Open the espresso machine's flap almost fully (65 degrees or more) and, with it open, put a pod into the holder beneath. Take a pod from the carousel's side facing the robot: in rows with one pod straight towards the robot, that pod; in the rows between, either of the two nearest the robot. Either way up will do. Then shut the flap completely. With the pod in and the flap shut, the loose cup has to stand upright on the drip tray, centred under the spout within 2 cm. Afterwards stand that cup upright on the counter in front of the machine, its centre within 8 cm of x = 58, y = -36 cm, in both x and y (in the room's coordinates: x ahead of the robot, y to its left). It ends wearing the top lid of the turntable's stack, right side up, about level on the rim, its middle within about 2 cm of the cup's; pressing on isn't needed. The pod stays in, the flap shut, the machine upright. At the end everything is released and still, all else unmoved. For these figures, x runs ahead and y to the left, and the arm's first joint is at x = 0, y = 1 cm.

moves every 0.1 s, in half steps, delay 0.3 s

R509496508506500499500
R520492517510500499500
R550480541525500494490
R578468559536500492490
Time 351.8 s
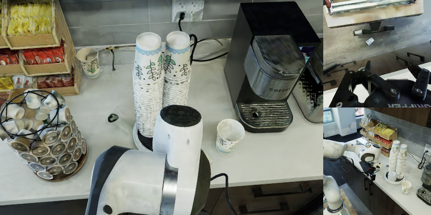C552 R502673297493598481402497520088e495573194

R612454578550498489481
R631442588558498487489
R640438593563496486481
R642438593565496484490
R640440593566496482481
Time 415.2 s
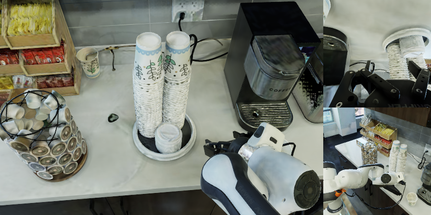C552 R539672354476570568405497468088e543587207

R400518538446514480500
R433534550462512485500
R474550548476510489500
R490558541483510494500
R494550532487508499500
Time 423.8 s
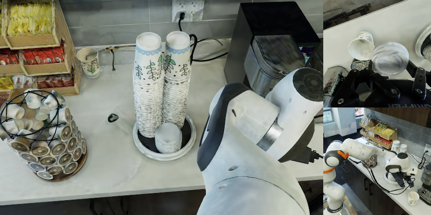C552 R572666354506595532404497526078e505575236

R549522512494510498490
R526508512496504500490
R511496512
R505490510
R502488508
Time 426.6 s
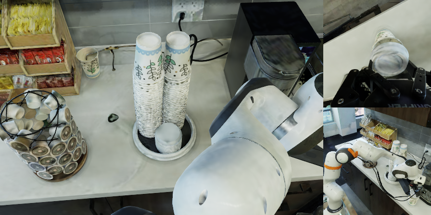C552 R589674355510596527407499538078e504582253

R504526500
R504520500
R504516500
R503512499
R503508499
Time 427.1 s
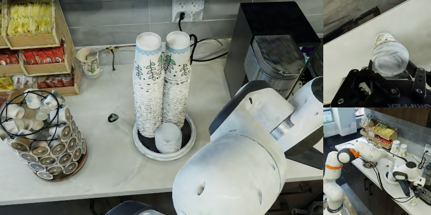C552 R589679355509596526407499538078e504583255

R503506499
R501504498
R502504497
R501502498
R502502497
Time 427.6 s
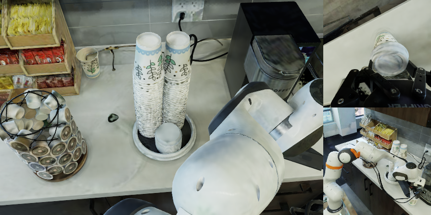C552 R589681355509596526407499538078e504584256

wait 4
R499504497
R497502498
R495500497
R495498497
R495498497
R495498497
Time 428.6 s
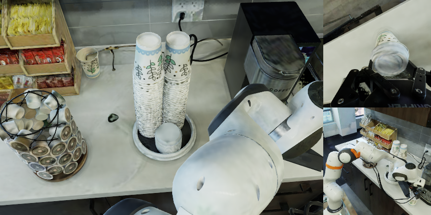C552 R590681356511596527407500538078e504584256

R495498497
R495498497
R495498497
R495498497
R495498497
R494498498
R496498500
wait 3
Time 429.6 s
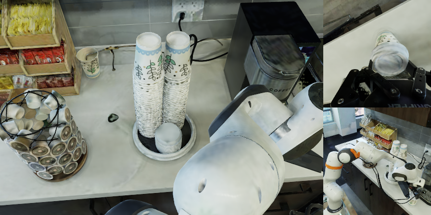C552 R589681355511596527407500538078e504583256

hold
R499498502500500500514
R499498502500500500510
R499498502500500500510
R500498500500500500505
hold
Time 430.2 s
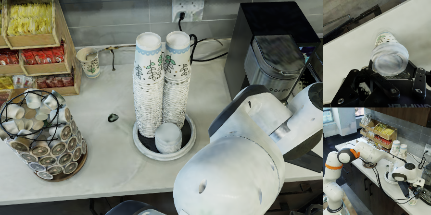C552 R589681355511596527407499538081e504583255

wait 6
R500498500
R500494500
R500484500
R500474500
R496456483
R494440465
R484428433
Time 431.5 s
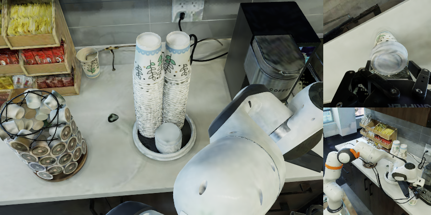C552 R589680355510595528407499538088e504582254

R470424405496504502500
R460430394497504505500
R453438395500504507500
R455450410502504508500
R459458422502504508500
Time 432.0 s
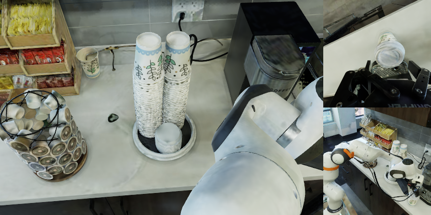C552 R589669349514595527407503536088e505578243

R468468442500504507500
R478476460500504504500
R491486473499506502500
R500494481496508500500
R505498484494508498500
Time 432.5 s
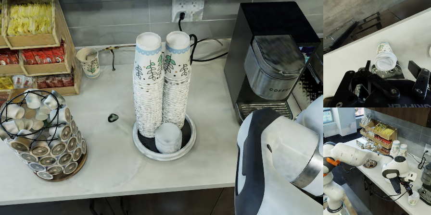C552 R583661335511595529406500535088e513573219

R509500486494508498500
R510500488494508498500
R513498487494508498500
R513498487494508498500
R513498487494508498500
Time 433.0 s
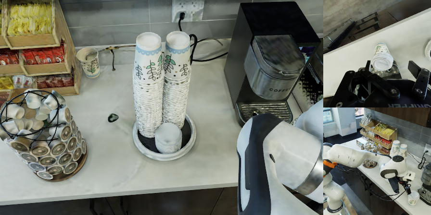C552 R581660334509595530406498535088e514573215

R513498487494508498500
R513498487494508498500
R512496489495508497500
R510494495497506498500
R506494499
R504494500
R504494500
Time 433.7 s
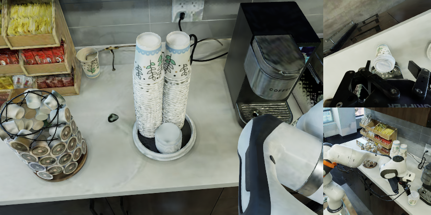C552 R582660332510595528407499537088e514573215

R503494502
R503494502
R503494502
R504494500
R504494500
R504496500
R503496502
R503496502
R503496502
R503496502
R503496502
R503496502
R503498502
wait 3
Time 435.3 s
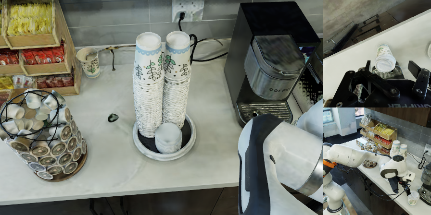C552 R582660332511596527408499538088e514573215

hold
hold
hold
hold
hold
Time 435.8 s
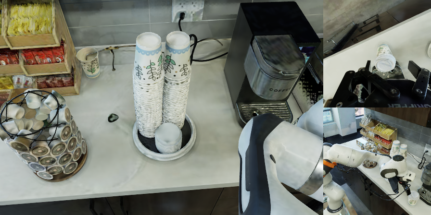C552 R582659332511596527408499538088e514573215

done
